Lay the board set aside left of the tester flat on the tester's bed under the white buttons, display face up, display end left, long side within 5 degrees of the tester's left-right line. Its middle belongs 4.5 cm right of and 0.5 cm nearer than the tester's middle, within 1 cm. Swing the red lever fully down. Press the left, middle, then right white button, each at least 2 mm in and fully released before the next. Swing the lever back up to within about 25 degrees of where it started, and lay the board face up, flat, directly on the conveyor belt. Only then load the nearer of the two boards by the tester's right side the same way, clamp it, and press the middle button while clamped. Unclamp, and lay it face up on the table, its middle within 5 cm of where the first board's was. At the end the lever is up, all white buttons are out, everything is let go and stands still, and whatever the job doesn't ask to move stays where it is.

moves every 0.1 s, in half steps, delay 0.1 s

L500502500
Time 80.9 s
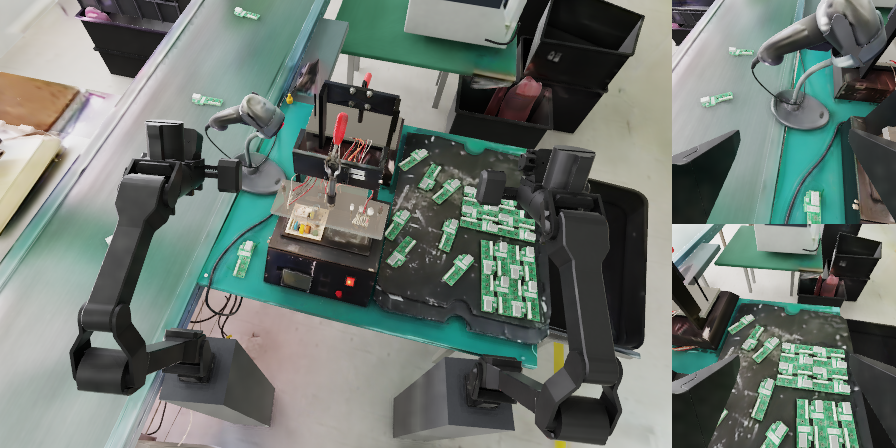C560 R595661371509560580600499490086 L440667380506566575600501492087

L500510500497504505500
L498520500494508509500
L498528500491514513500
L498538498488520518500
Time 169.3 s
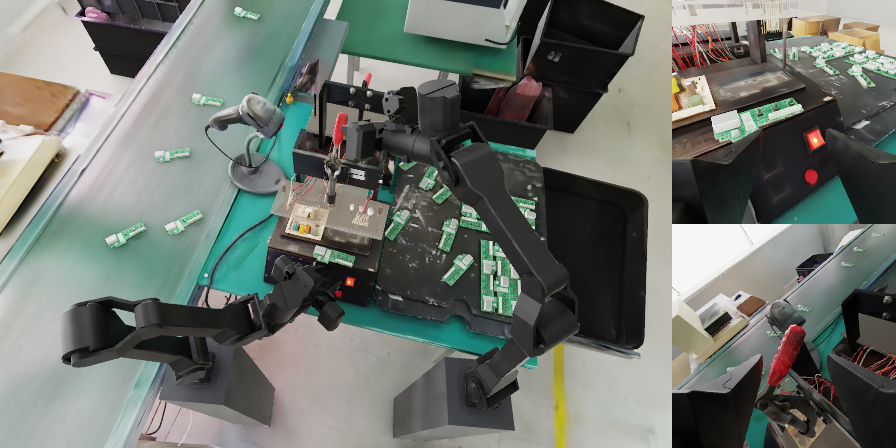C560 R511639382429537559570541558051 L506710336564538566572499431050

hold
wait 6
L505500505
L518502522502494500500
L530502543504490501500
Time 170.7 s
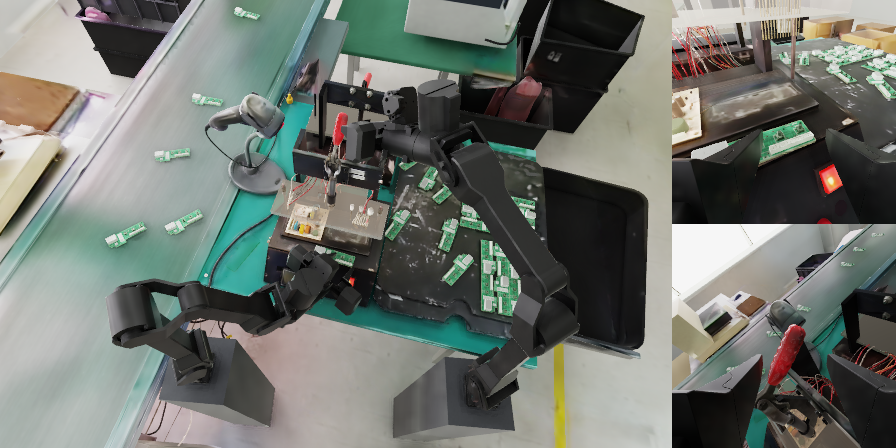C560 R511639382429537559570541558051 L514712346559536572577502436050

L501502504
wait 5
L502500502
L500504502
L502506500
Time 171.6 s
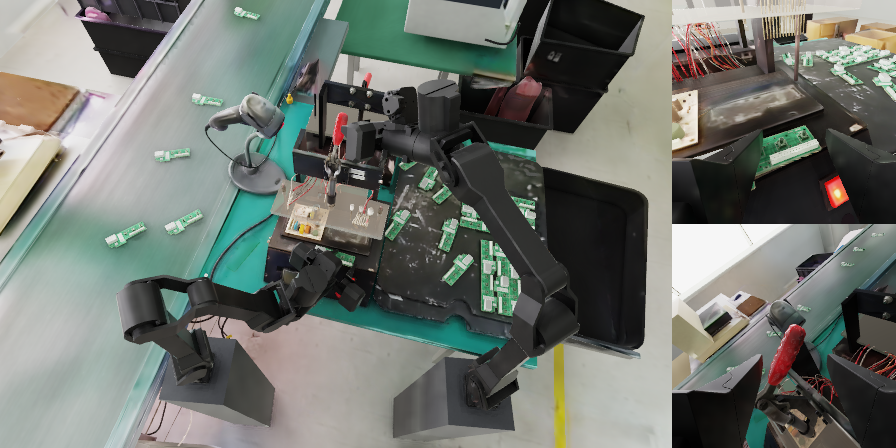C560 R511639382429537559570542558051 L515712348558536573578502437050

L500508500
L500508500
L500508500
L498510500
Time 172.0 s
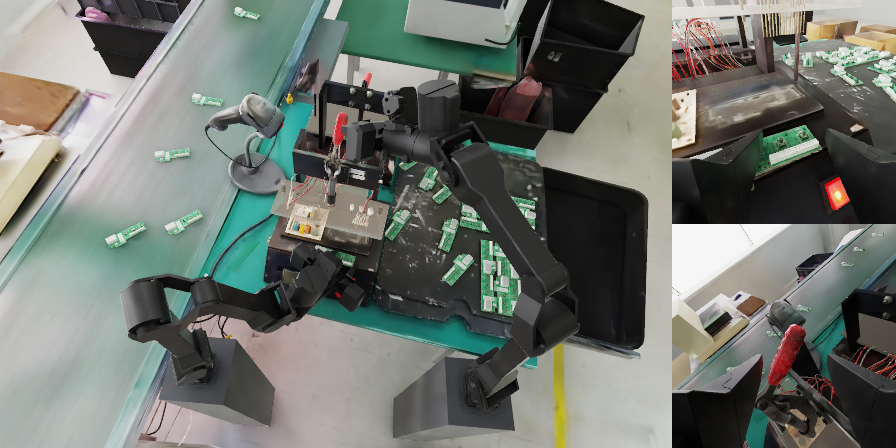C560 R511639382429537559570542558051 L515713348558535573578502437050

L498510500
L500500500
L500500500500500500500
hold
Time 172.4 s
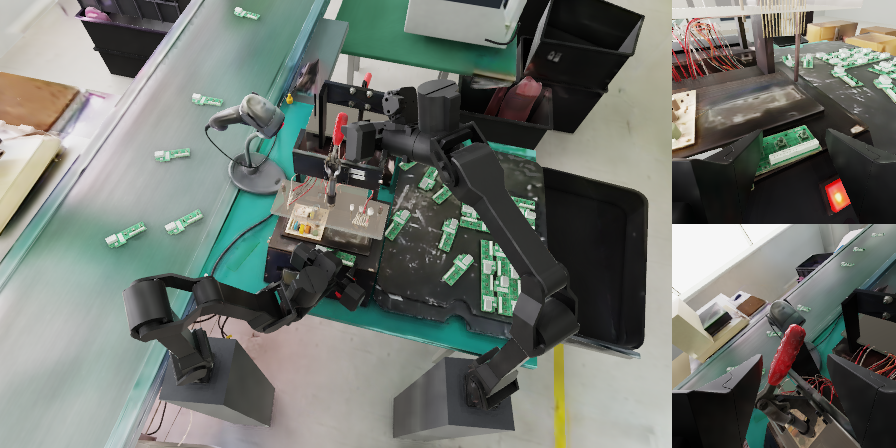C560 R511639382429537559570542558051 L515713348558535574578502438050

L498506500
L498504500
L498504500
L500502498500500502494
L498504500500500502494
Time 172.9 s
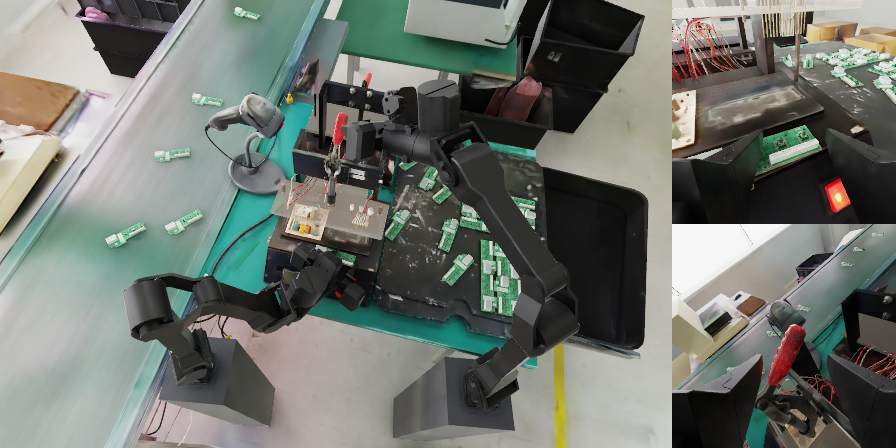C560 R511639382429537559570542558051 L515713348558534574578502438047

L500502500500500500488
L500502498500500500488
L498504498500500502488
L500502500500500500491
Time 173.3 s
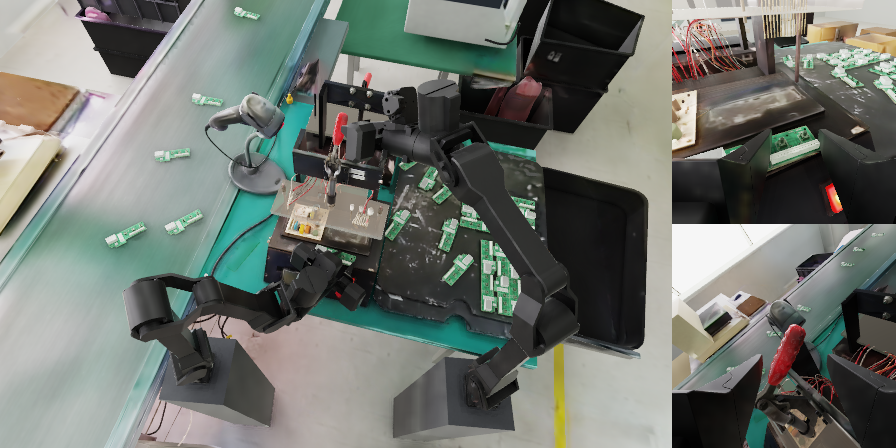C560 R511639382429537559570542558051 L515712348558534574578502438035

L500502500500500500493
L498502500500500500494
L500500500500500500494
L500500500500500500504
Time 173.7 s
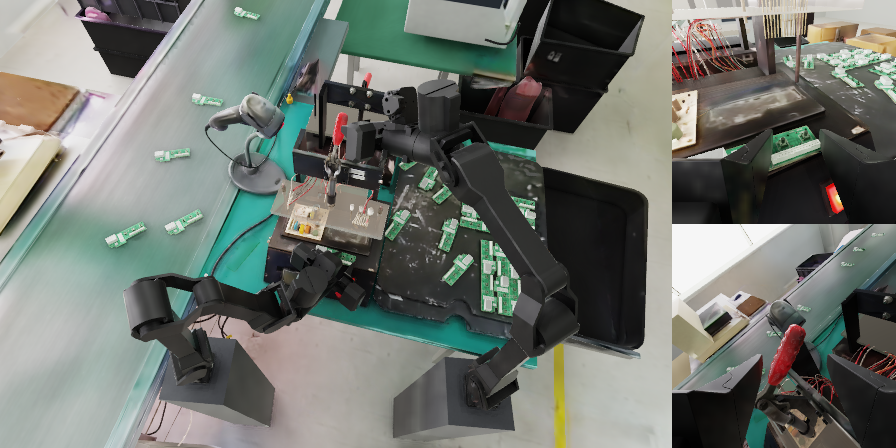C560 R511639382429537559570542558051 L515712348558534574578502438034

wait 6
L509484498498504500500
L520468494498506500500
L517470497
L506486499
L502492502
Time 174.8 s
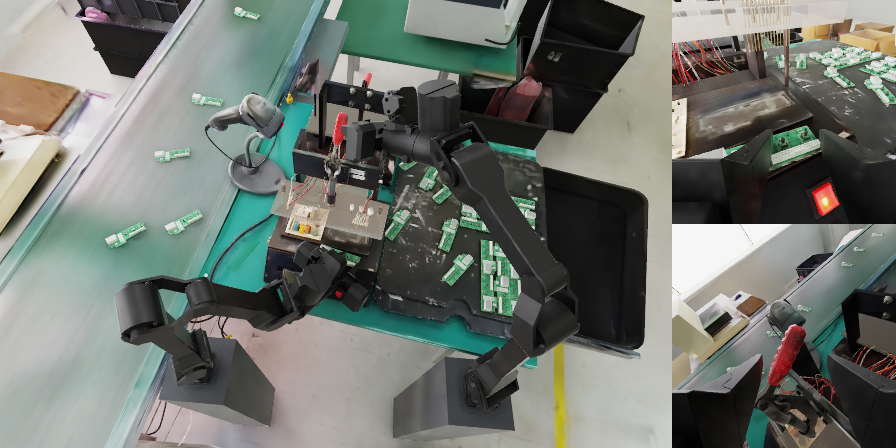C560 R511639382429537559570542558051 L517710347560536572576502435034

L502492502
L502492502
L502494502
L502494500
L502496500
hold
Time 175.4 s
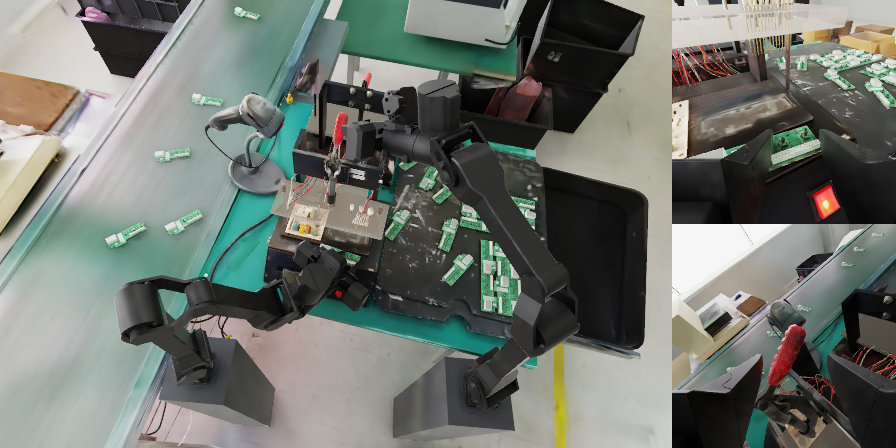C560 R511639382429537559570542558051 L517710347560535572576501436034

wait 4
L509500526500496500500
L525496578500488498500
L528496595500486498500
L516498554500492500500
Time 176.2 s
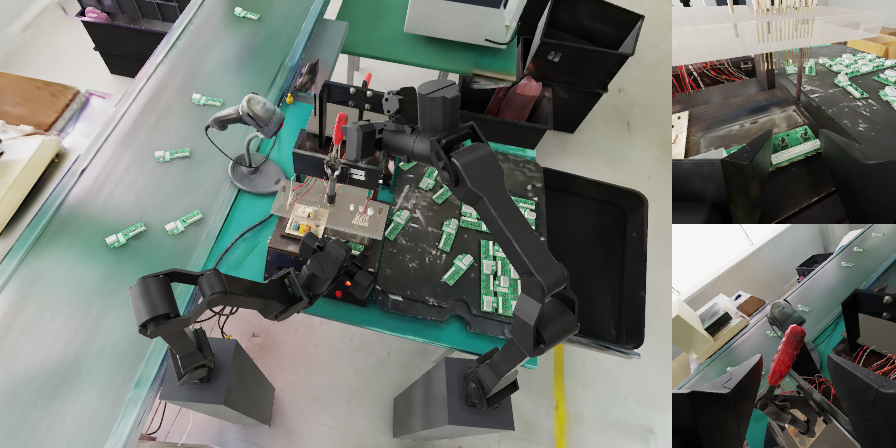C560 R511639382429537559570542558051 L520709357556535575580501440034

L504502513
L500504498
hold
hold
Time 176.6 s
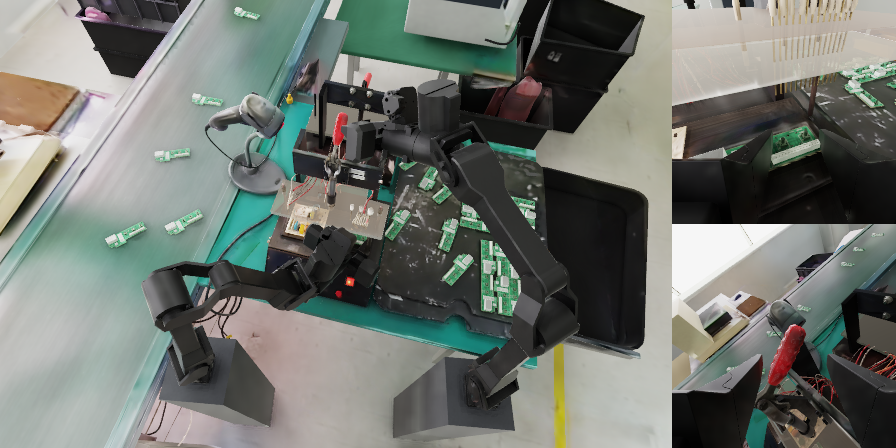C560 R511639382429537559570542558051 L522710361555535576581501441034

hold
L500502502
L499508504
L500506502500500500517
L500502500500500500517
L500498500500500500511
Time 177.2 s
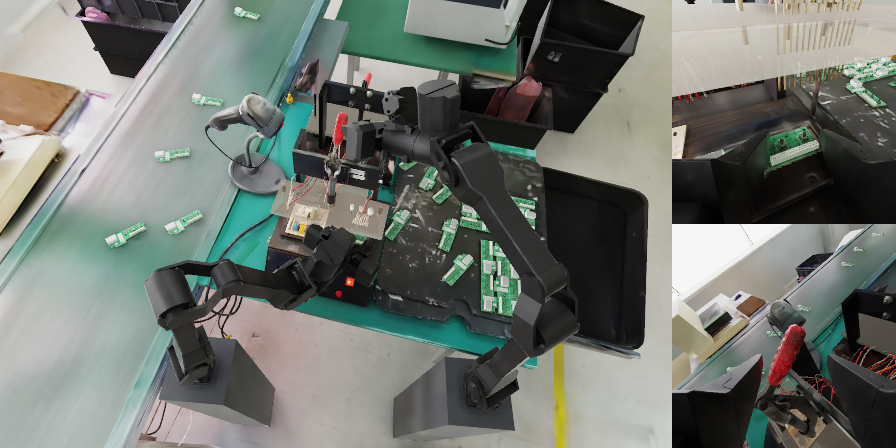C560 R511639382429537559570542558051 L521710361555535576581501441054

hold
hold
hold
L498498500
L498494498
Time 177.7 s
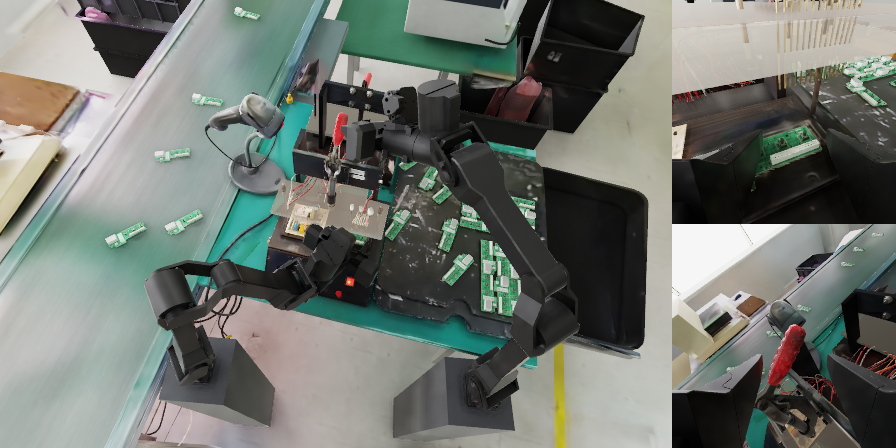C560 R511639382429537559570542558051 L521710361554535576581501442051

hold
hold
hold
hold
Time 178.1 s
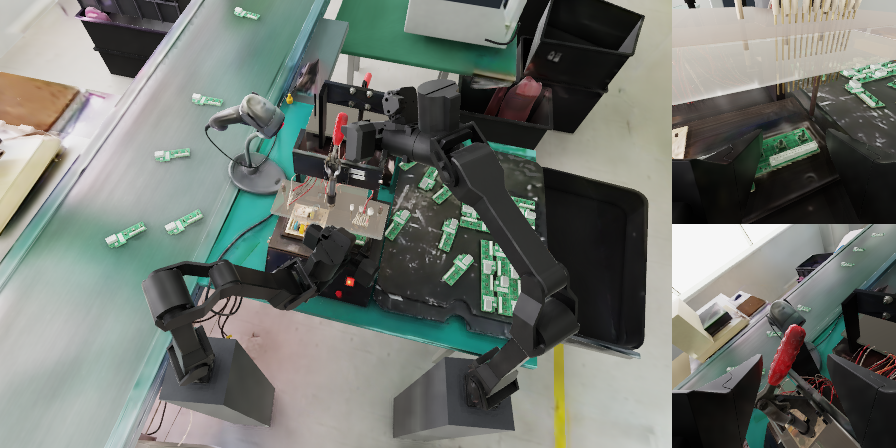C560 R511638382429537559570542558051 L521710361555535576581501441051

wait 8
L495498497
L481492484
L462484466500502500500
L445484450498504500500
L434488442
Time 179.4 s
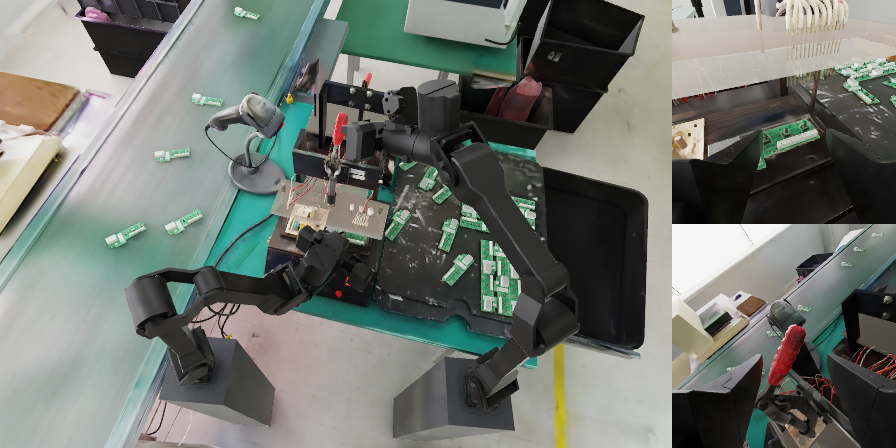C560 R511639382429537559570542558051 L516707356555535576580501441051

L429498439498504500500
L432504443
L438510453498504500500
L453514462
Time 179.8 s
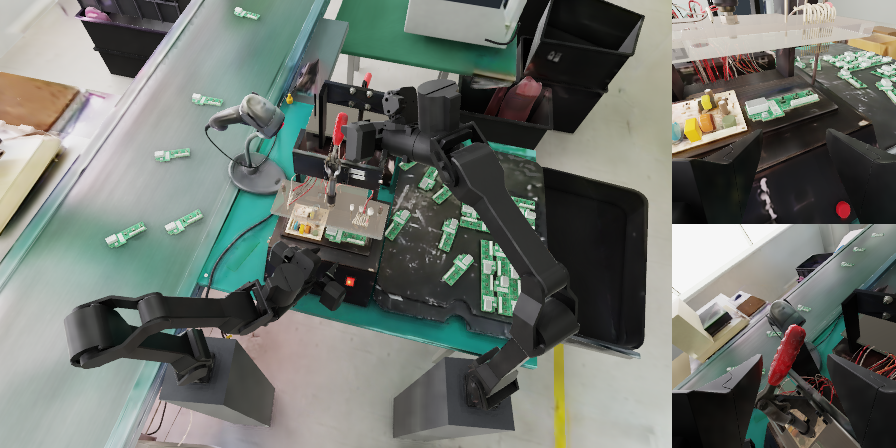C560 R511639382429537559570542558051 L501706344557536574579500439051

L470512478
L490504490
hold
hold
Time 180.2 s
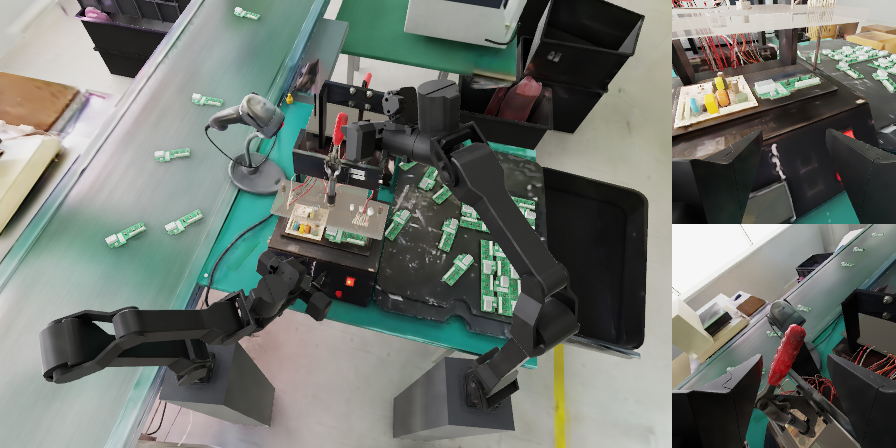C560 R511639382429537559570542558051 L497708341558536573578500438051

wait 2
R489504506
R481508513
R476512518
R482510517
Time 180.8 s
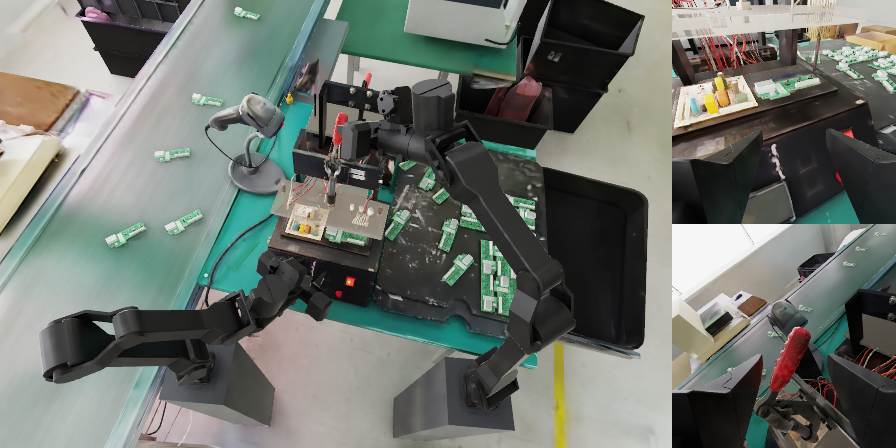C560 R508640384428537559570542558051 L497708341558536573578500438051

R481510514
R482510517
R480510518
R485508513
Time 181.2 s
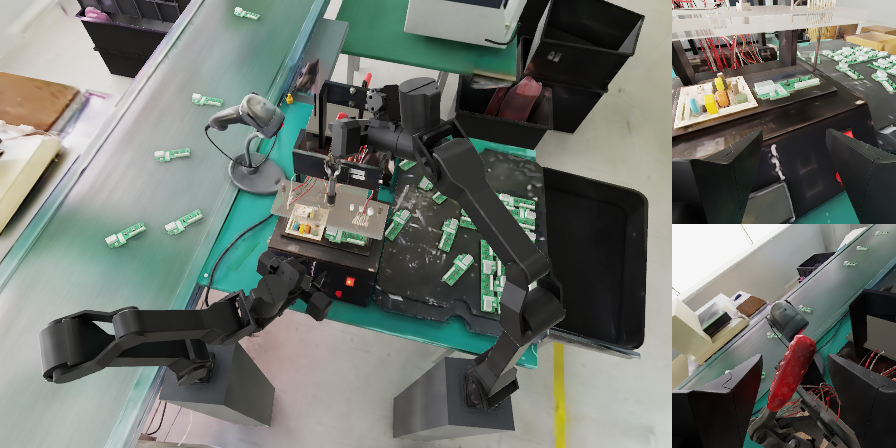C560 R504642387428537559570542558051 L497708341558536573578500438051

R491496494510494490494
R494482478522488480494
R495480473527488479488
R495484473524488480495
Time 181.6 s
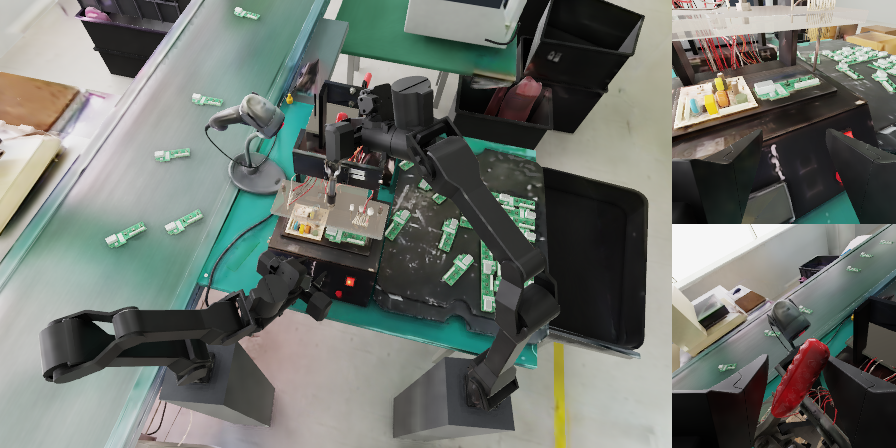C560 R503641385429538559570530565041 L497708341558536573578500438051

R496490479519492486500
R493494476519490486500
R495494474522490484500
R495496476515492487500
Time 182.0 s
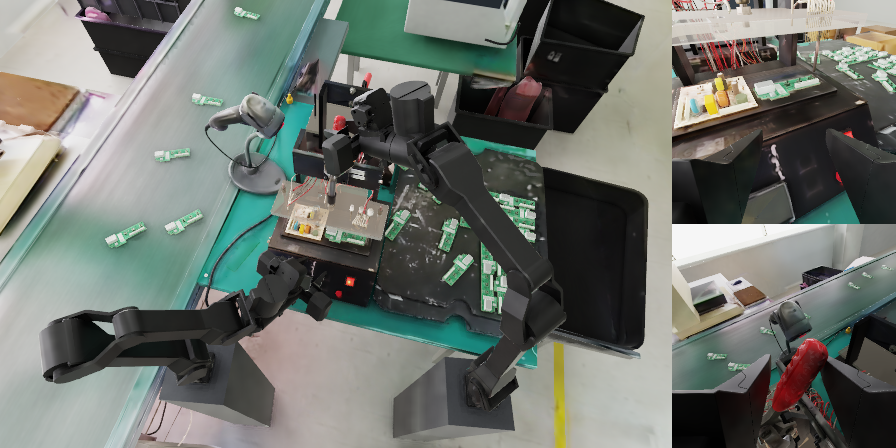C560 R502638379429537560567510573037 L497708341558536573578500438051

R495498476517490485500
R493500474520490482500
R495502476518490483500
R495502476519490486500
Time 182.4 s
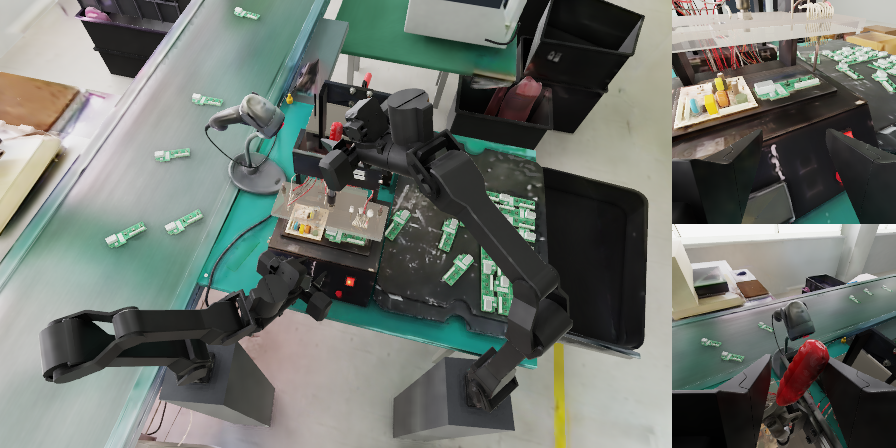C560 R500638375429538559562495578037 L497708341558536573578500438051

R495504474520490484500
R494506478517492485500
R494506478517492485495
R496512479520492484495
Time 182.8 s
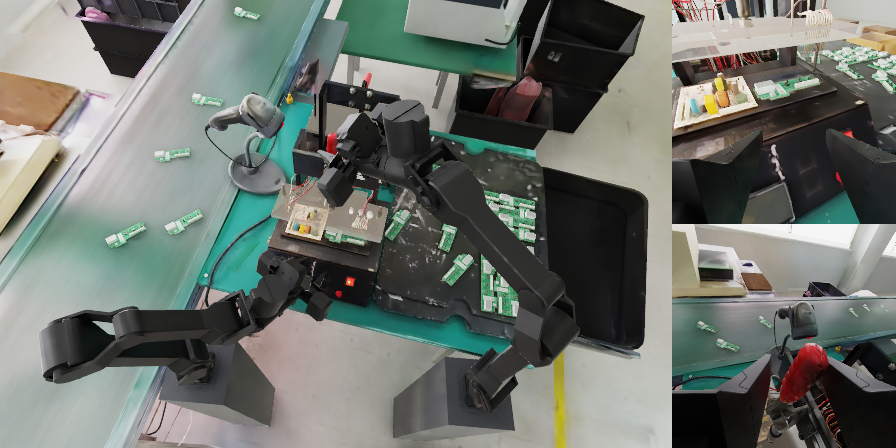C560 R499639370428538559555479581032 L497708341558536573578500438051

R496510479517492485500
R496514481518490483500
R496514479520490484500
R497514483517492487500
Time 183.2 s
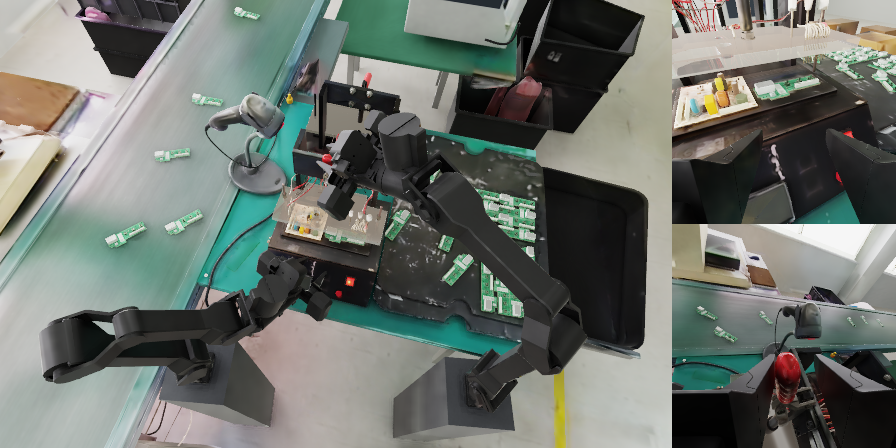C560 R498642365428538558545462581031 L497708341558536573578500438051

R497516485519492486500
R497516483522490484500
R497516485519492486500
R497518485517492485500
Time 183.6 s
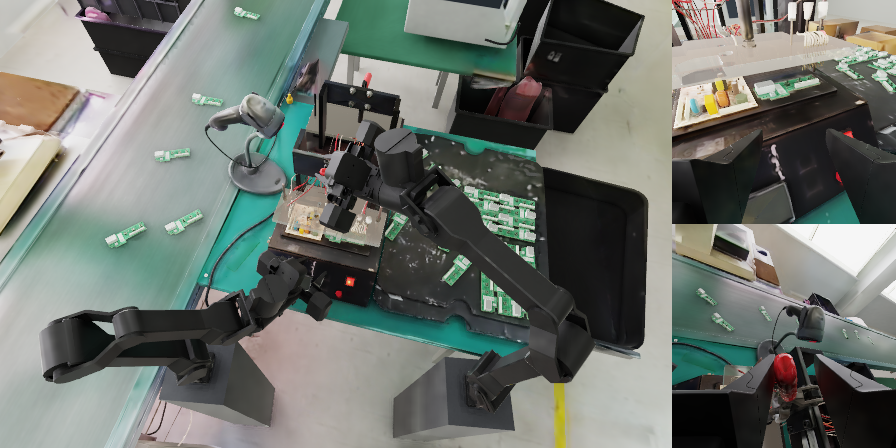C560 R497645361428538558534447577031 L497708341558536573578500438051

R498520487520492484500
R498520489517492485500
R498520489519492486500
R498524489522490484500
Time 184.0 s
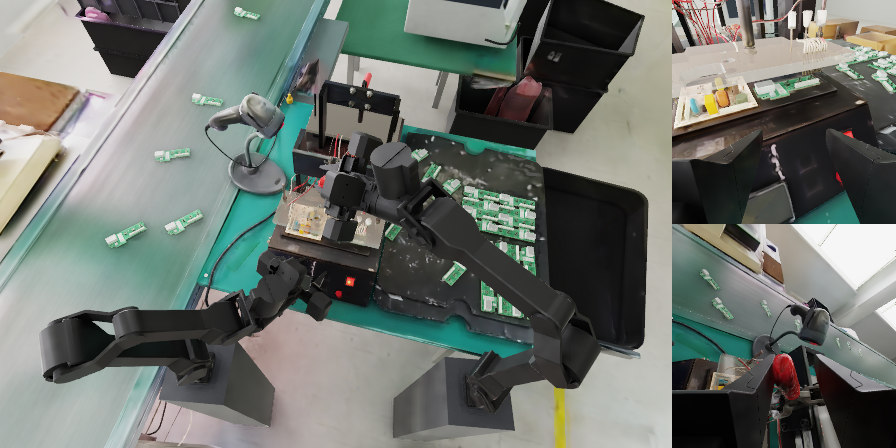C560 R496649359428538558525436572031 L497708341558536573578500438051

R499522494517492485500
R497522495518492483500
R499524496520490484500
R501524496519492486500
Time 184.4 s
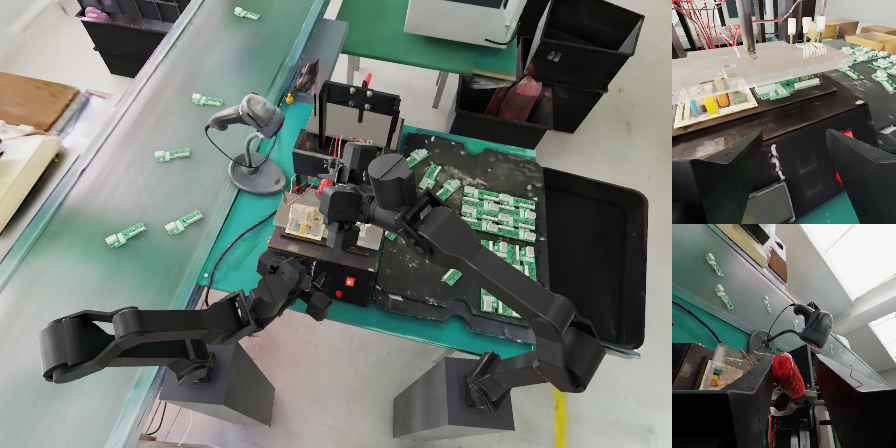C560 R496653358428538558514425565031 L497708341558536573578500438051

R500524498519492486500
R500526500520490484500
R502522502517492485500
R499524504520490484506
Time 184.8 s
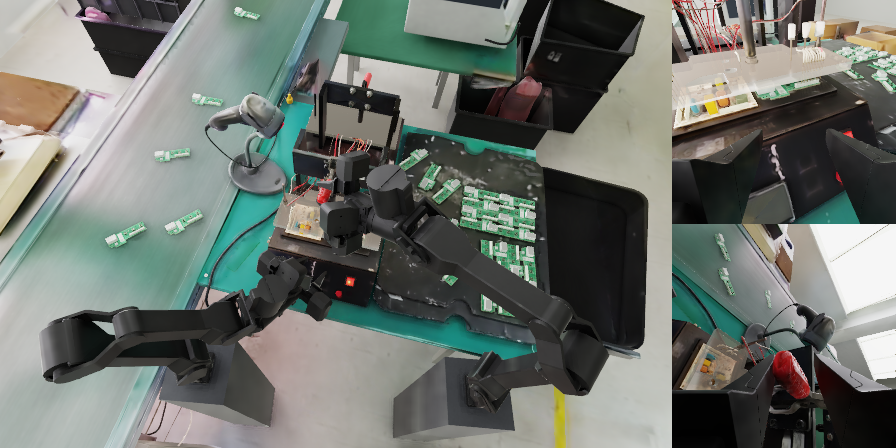C560 R496658357428538559500416554031 L497708341558536573578500438051

R501526506522490484506
R501524506517492485500
R502524509517492485500
R502526511520490484500
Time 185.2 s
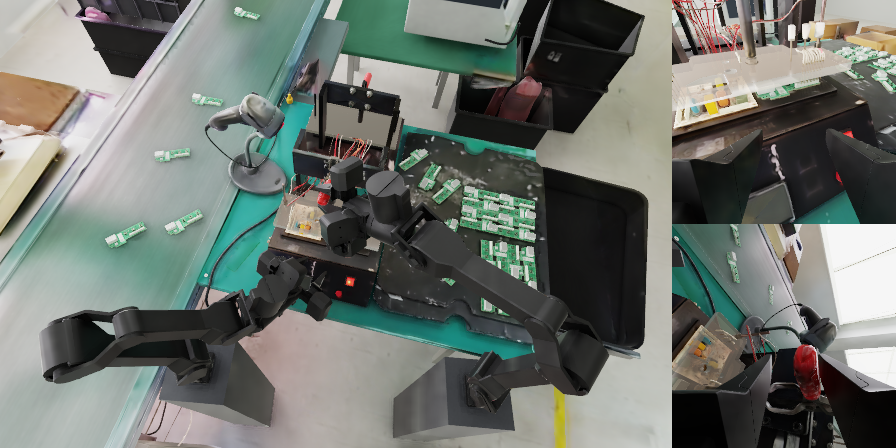C560 R496663358428537559488410542036 L497708341558536573578500438051

R502522509517492485500
R502522511517492485505
R503524517520490484505
R503524515518490483500
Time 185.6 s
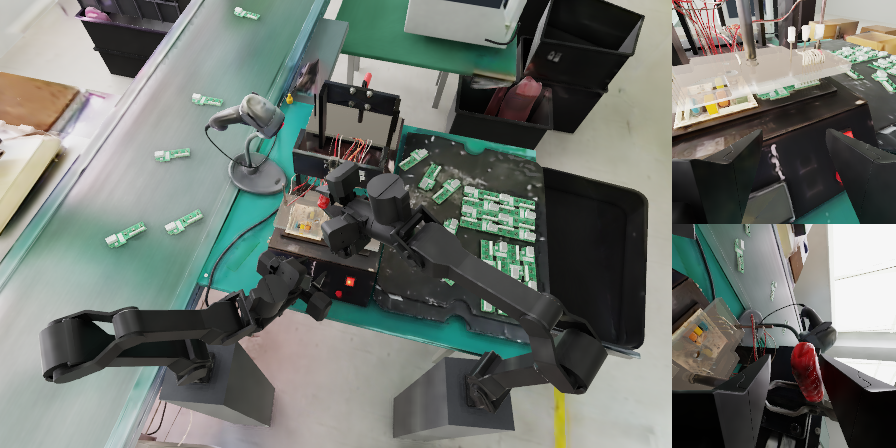C560 R497667360428537559477407530039 L497708341558536573578500438051

R503514507508496489500
R500506502
R504492489488506508510
R509478475478510518510
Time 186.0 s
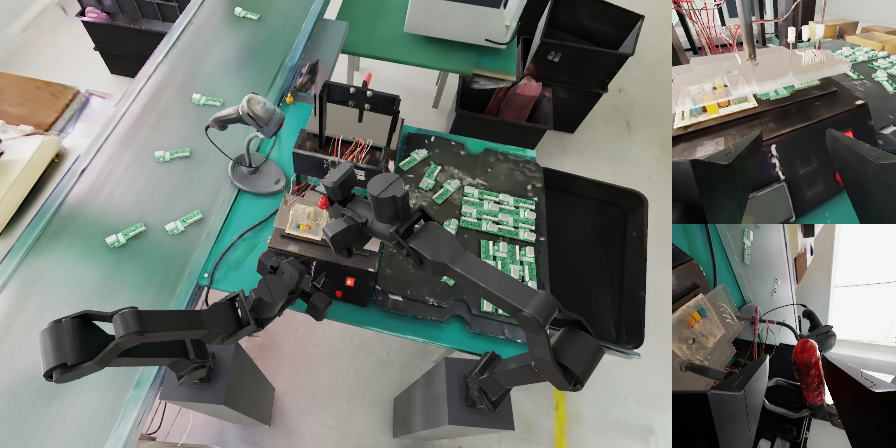C560 R497668361428537559471407524043 L497708341558536573578500438051

R530464463483508513505
R549454457495504505500
R536472473500500498494
R514490493500500500494
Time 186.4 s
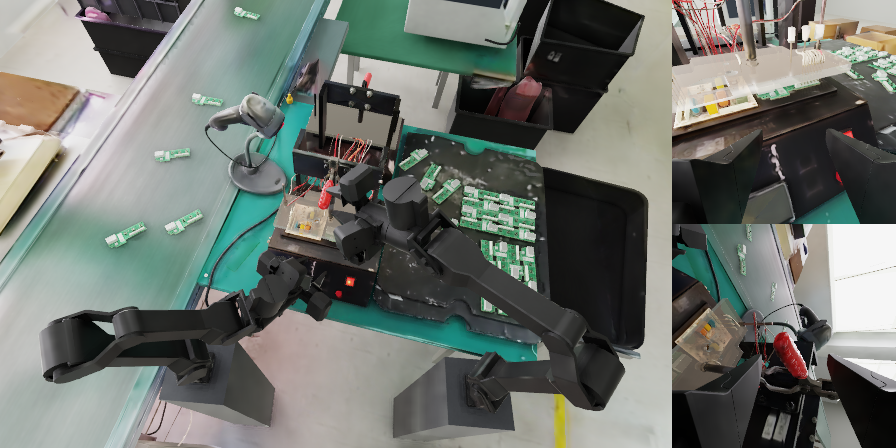C560 R504660353428537559479408533045 L497708341558536573578500438051

R500502500500500500488
R500502500500500500488
R500502500500500500488
R502502500498500500488
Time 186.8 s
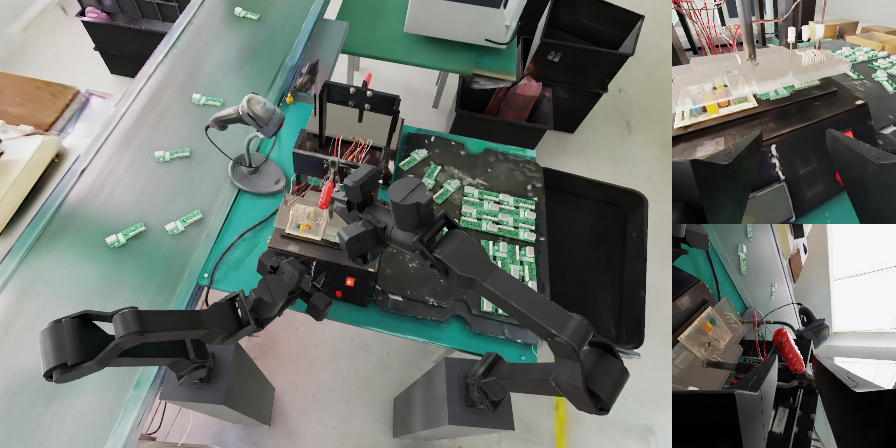C560 R504661354428537559479408533028 L497708341558536573578500438051

R500502500500500498488
R500500500500500500492
R500498500500500500492
R498500500500500500495
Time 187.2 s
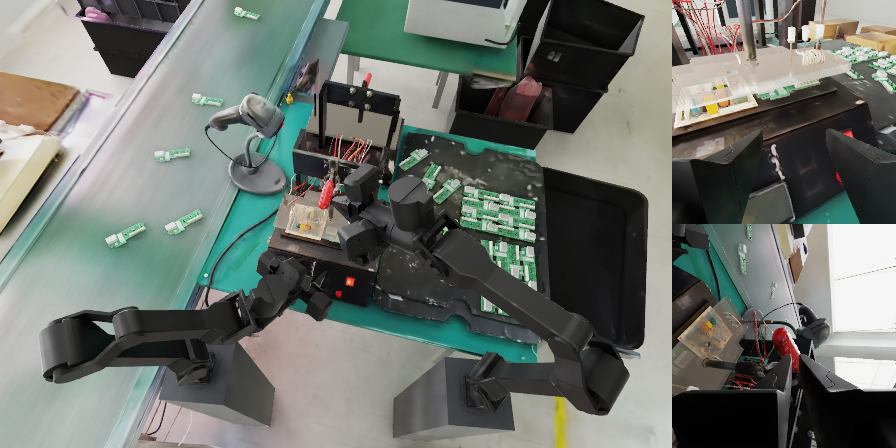C560 R504660354428538559479408533003 L497708341558536573578500438051

hold
hold
hold
R500500500500500500504
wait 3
R504520509495506497500
R520570531484524487500
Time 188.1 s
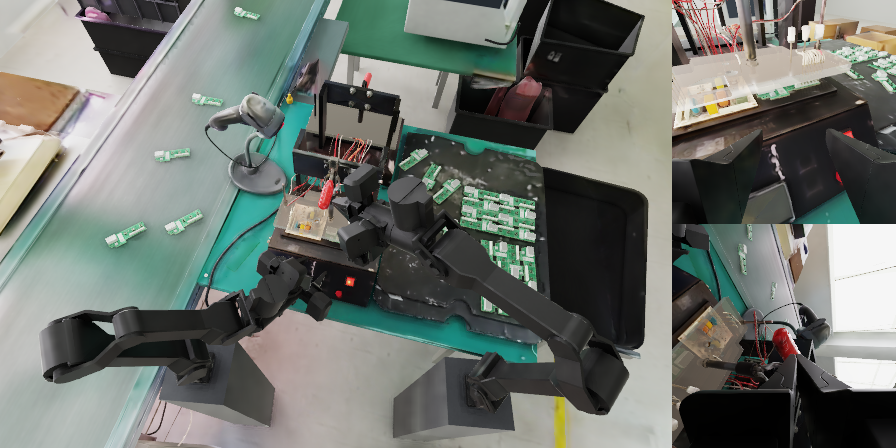C560 R504661354429538559479408534000 L497708341558536573578500438051

R543620551476542477500
R562648555473552470500
R567636544478550469500
R550588526486534479500
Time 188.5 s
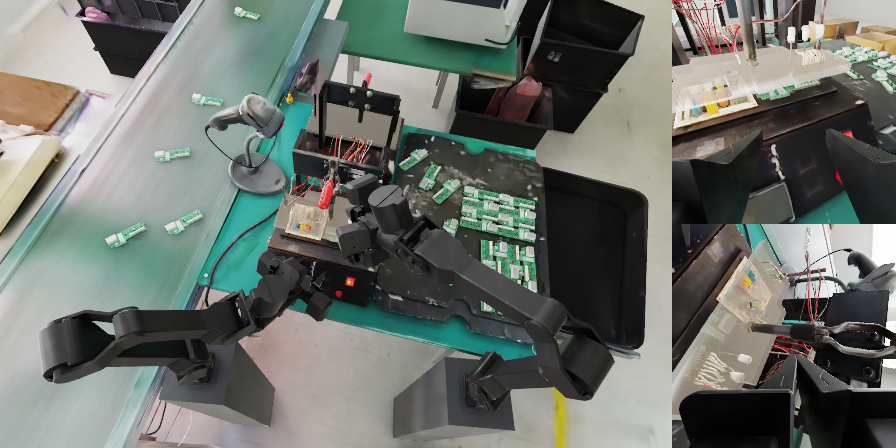C560 R513684363455557568476419553000 L497708341558536573578500438051

R522534511496514491500
R504506503
hold
hold
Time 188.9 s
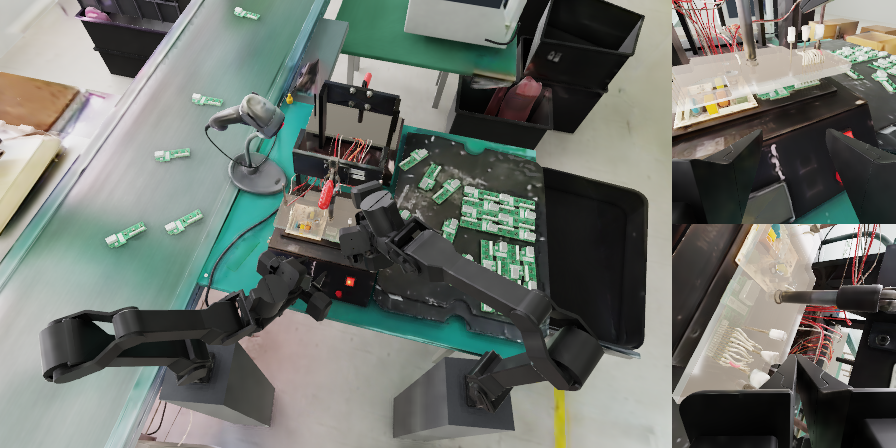C560 R518692365466563570477422559000 L497708341558536573578500438051

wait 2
R500504498
R500508500
R500510500
R500508500
